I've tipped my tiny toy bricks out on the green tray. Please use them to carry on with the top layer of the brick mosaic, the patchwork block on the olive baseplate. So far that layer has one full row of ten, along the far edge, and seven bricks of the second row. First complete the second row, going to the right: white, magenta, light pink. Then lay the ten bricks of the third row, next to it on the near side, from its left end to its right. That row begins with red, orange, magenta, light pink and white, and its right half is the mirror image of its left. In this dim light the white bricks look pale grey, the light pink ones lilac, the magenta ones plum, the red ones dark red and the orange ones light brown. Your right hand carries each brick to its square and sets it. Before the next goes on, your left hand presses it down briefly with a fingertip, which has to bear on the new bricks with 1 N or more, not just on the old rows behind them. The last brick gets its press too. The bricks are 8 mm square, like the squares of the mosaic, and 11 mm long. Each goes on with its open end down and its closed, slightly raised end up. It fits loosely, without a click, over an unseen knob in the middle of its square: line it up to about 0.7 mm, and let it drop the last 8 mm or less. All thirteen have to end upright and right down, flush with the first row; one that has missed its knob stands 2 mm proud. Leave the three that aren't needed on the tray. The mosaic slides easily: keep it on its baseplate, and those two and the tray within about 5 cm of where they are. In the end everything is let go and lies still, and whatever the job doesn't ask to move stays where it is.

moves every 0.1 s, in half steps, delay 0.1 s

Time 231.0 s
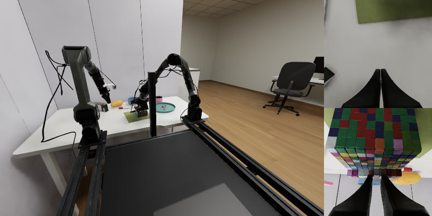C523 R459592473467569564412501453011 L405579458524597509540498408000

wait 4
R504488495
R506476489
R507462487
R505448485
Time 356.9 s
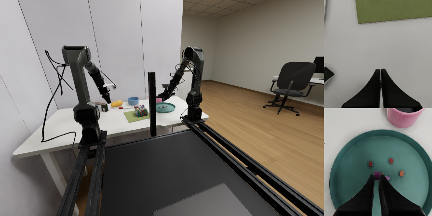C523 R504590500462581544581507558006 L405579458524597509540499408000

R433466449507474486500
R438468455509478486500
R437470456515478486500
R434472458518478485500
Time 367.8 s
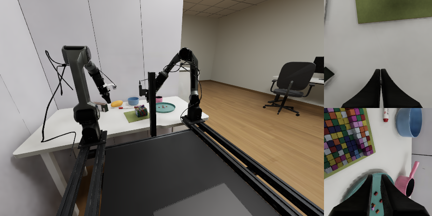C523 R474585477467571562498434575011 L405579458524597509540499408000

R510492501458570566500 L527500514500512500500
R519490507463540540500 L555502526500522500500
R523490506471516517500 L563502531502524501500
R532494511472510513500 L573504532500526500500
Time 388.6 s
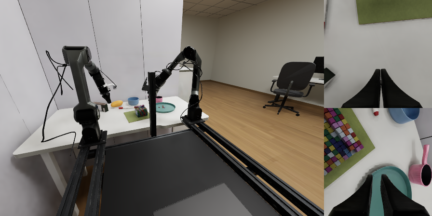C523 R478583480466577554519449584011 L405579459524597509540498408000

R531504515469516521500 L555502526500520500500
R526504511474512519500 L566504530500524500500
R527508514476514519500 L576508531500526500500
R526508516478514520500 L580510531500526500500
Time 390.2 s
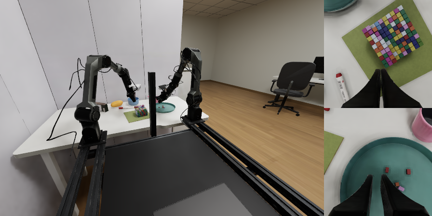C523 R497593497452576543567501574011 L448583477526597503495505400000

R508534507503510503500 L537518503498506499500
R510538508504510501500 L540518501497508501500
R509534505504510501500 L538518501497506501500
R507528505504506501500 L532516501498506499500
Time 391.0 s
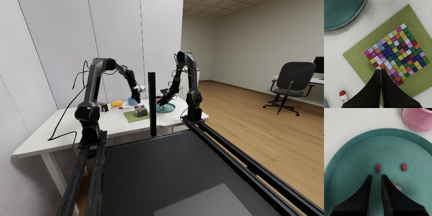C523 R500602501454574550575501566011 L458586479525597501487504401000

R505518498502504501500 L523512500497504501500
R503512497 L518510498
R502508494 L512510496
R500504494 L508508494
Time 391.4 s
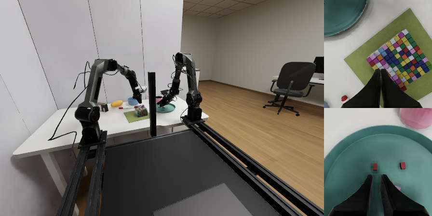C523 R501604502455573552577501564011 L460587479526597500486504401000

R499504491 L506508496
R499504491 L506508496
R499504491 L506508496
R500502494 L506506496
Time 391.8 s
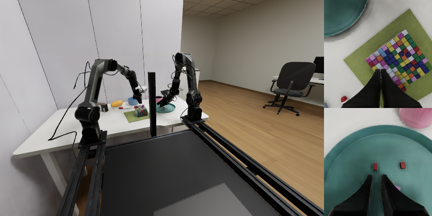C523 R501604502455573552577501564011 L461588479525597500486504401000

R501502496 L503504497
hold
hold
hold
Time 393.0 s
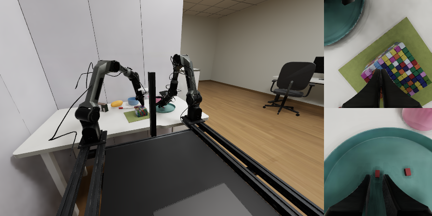C523 R498607504456573552577501563017 L465590477524597497485501401000

R495506507 L502502507
R495502509 L502502507
R493500508 L502506507
R495500509 L502508505
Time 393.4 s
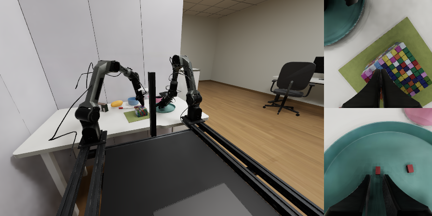C523 R498609503457574552577501563017 L465591477525597498485501401000

R495500509 L501510503
R495502509 L500510500
R495502507 L500510500
R496502505 L501508498
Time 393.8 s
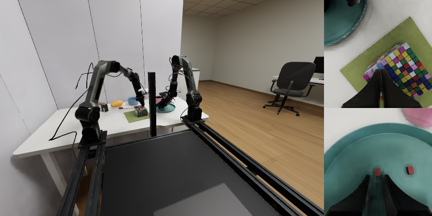C523 R498609504456573553577501563017 L466591478525597499486502401000

R498502506 L501506498
R499502504 L501504498
R499502504 L501504498
L501504498
L501504498
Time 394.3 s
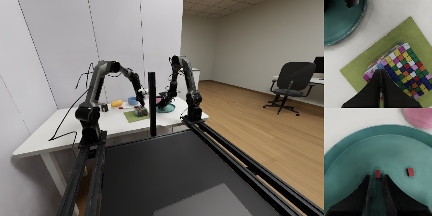C523 R497609505456573553577501563017 L466592478525597499486503401000

hold
hold
hold
hold
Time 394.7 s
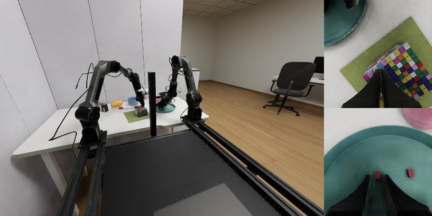C523 R497609505456572553577501563017 L466592478525597499486503401000

hold
hold
R501502498498502499490 L498482499
R501502498498502499490 L501462498
L472454490498496499500
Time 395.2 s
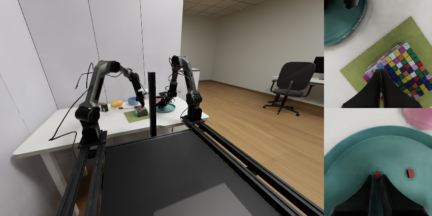C523 R497609505456572553577501563008 L466592478525597499485503401000

L447448483501492498500
L430448482503488499500
R501484498 L417458481500484500500
R501466498 L416464481500482500500
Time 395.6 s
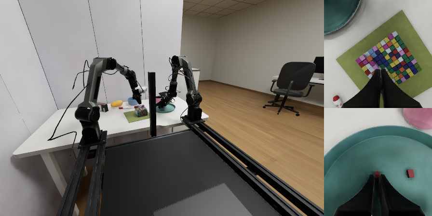C523 R497609505456573553578501563006 L460587475525597499488502401000

R501454498 L417468481500482500500
R491432495498496506500 L416470481501480498500
R482418490494494511507 L413472482501478498500
R479414486489494513500 L415476483501478498500
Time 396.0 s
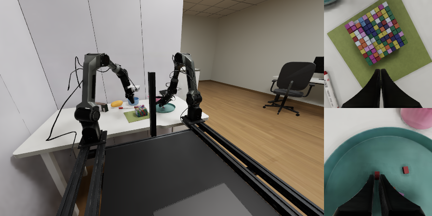C523 R498603503458576550578503562006 L445584470524597499499499400000

R470420472492488506500 L417476483501478498500
R465428462495484496500 L416476481503476499500
R462436457497480490500 L417478481503476499500
R459448454503478486500 L417478481503474499500
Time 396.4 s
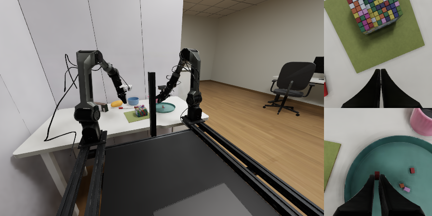C523 R494593498455579541575508566006 L431582466525597500511497401000

R457458455508478484500 L415480483503472499500
R458464457510480482500 L417480481503472499500
R458468462516484484500 L416482481503472499500
R457470466520484486500 L414482480503470499500
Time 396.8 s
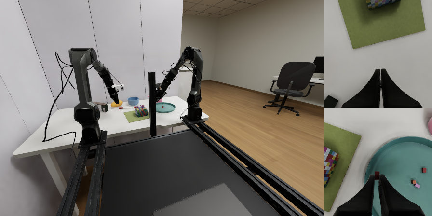C523 R489589489460584536567500574006 L417581462525597504526497404000

R458474468521484488500 L417482481503470499500
R451478464526482486500 L445484489504480499500
R448484460529482483500 L472484496504490499500
R444490465535482485500 L490486503
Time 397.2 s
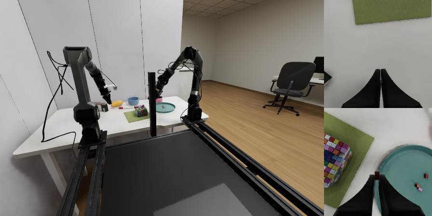C523 R482586482465584542558485580006 L406581458524597507539496408000

R451496472536486487500 L494484504
R462496482527490495500 L494484504
R464496489526492499500 L494486504
R465496492523492500500 L497488503
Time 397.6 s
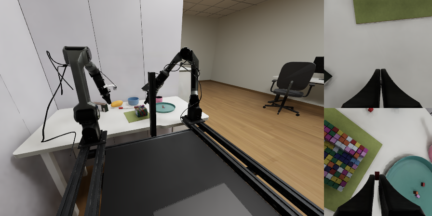C523 R476587477468579553550466580006 L406580458524597507539497408000

R467496492523492500500 L497490503
R468494493521492501500 L499494502
R478492496515494501500 L499496502
R484492498525464473500
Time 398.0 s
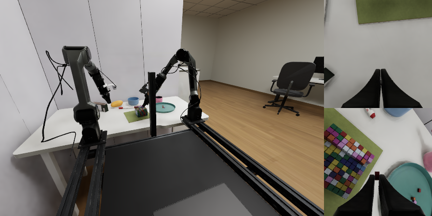C523 R472588476468573561546456577006 L405579459524597509540498408000

R487492500535432444500
R489492500547408421500
R490492499550398412500
R490492499551396410500
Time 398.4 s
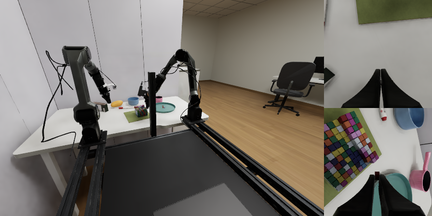C523 R472589476469572562512438578006 L405579459524597509540498408000

R489492500551396410500
R489492500551398410500
R491492501550398412500
R494492500550398412500
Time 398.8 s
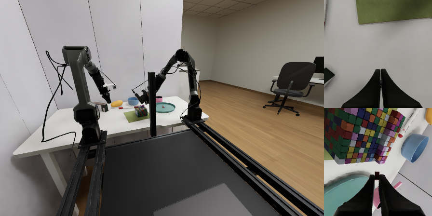C523 R472589476468571563432437537006 L405579459524597509540498408000

R494494500550398412500
R494494500551398410500
R492494499551398410500
R489498502534430440500
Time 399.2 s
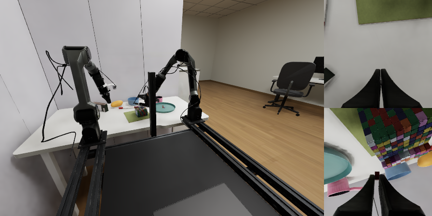C523 R473589476468570563405478476006 L405579459524597509540498408000

R484502503519462471500
R482504504507488492500
R479506505503494499500
R483502505
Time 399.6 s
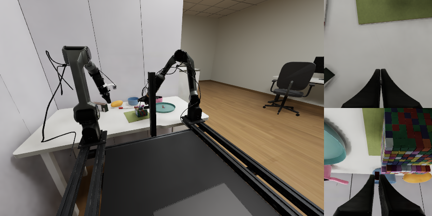C523 R472590476468570564411500454006 L405579459524597509540498408000

R488498504
R490496503
R491494501
R491494501
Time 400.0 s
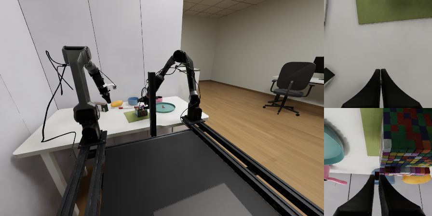C523 R471590477468570564411501453006 L405579459524597509540498408000

R491494501
R493496502
R494498500
R496500499
R497500497
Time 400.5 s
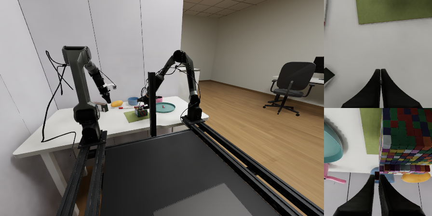C523 R470590477467569564412501453006 L405579459524597509540498408000

hold
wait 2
R500506500
R500512500
R502512501
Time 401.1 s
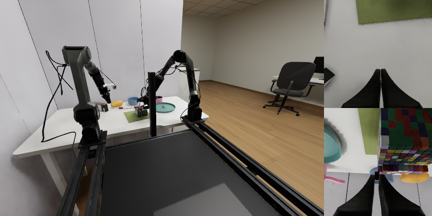C523 R470590477466569563412501452006 L405579459524597509540498408000

R501514503
R501516503
R499516502
R497512503
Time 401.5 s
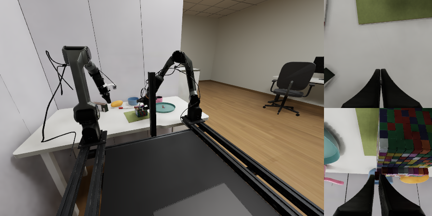C523 R469591477466569563412501452006 L405579459524597509540498408000

R497508503
R497504501
hold
hold
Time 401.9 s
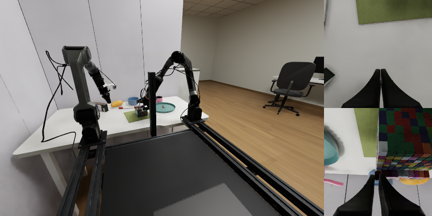C523 R469592478466570563412501452006 L405579459524597509540498408000

hold
R497502501
R497500503
R495498502
R497500503
hold
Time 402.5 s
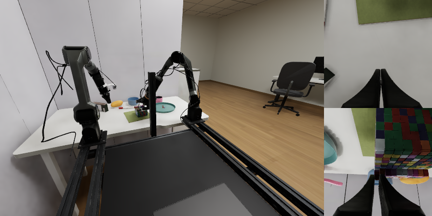C523 R468592478465569563412500452006 L405579459524597509540498408000

hold
hold
hold
hold
hold
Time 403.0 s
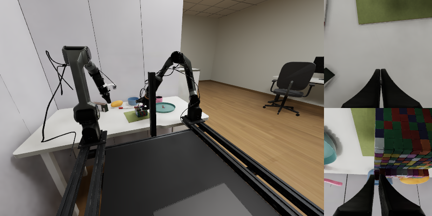C523 R467592478466569563412500452006 L405579459524597509540498408000

hold
hold
R500498500500500500514
R500500500500500500505
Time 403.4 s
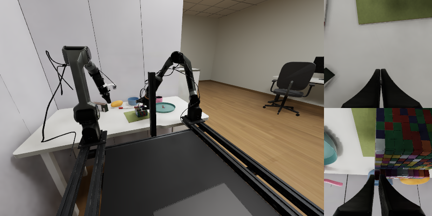C523 R468592478466570563412501452009 L405579459524597509540498408000

hold
hold
hold
hold
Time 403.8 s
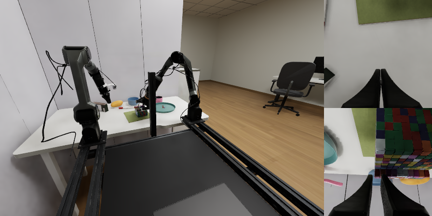C523 R468592478466570563412501452011 L405579459524597509540498408000

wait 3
R502488494
R504476489
R505460485
R504448482
R525456509502508501500 L526500511500510500500
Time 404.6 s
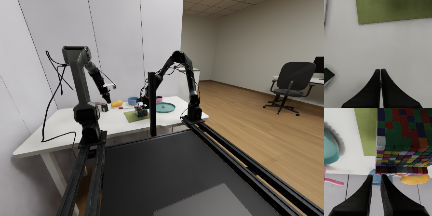C523 R469591477467571563412501453011 L405579459524597509540498408000

R546468538504518501500 L551502524502518501500
R563480556504526501500 L570502531501524503500
R577486565503530499500 L578506532499526502500
R578488566503530499500 L580506532500526500500
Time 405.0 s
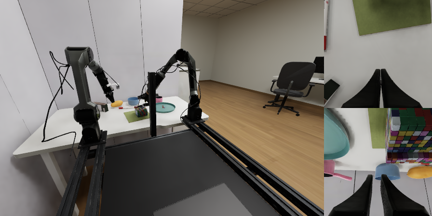C523 R474585481471570565409500459011 L413579463525597508531500405000

R577488565503530499500 L577508529500526500500
R577490565503530499500 L577510529501524503500
R577490563503530499500 L579510528502524501500
R575490563503530499500 L581510529502524501500
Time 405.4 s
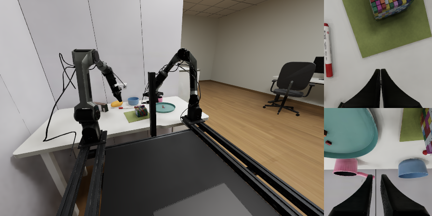C523 R484585492482570569403500474011 L425580469525597505517501402000

R575488563503528499500 L579510528502522501500
R578488562503528499500 L580512526502520501500
R576488561503528499500 L581512524502520501500
R575490558501528498500 L581516522502520501500
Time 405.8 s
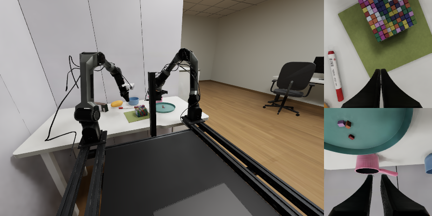C523 R495583503493570571400499490011 L438581474526597504505503400000

R573490558501528498500 L581518522500518500500
R565488557503526499500 L574518518500516500500
R545488541502518501500 L554514510499512502500
R537490534503514499500 L545514505499510502500
